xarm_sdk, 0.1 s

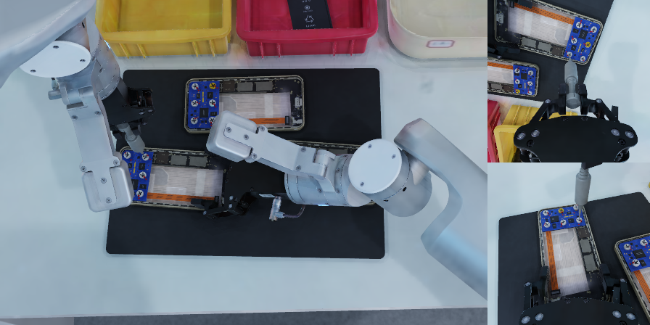R 414 121 24, 17 83 -54, 98 -20 1, 63. L 447 212 116, 1 0 -100, -22 98 0, 15. Camera 154 -1 861, 32 9 -94, 4 -100 -8
right.set_servo_cartesian([413.9, 120.8, 23.7, 179.2, -57.6, 79.1])
right.set_gripper_position(764)
left.set_servo_cartesian([446.8, 212.2, 116.5, -180.0, 0.4, -167.5])
left.set_gripper_position(178)

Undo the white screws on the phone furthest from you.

right.set_servo_cartesian([412.9, 119.8, 20.5, 179.4, -57.2, 78.8])
right.set_gripper_position(753)
left.set_servo_cartesian([444.6, 214.2, 114.3, -179.9, -0.1, -148.9])
left.set_gripper_position(0)
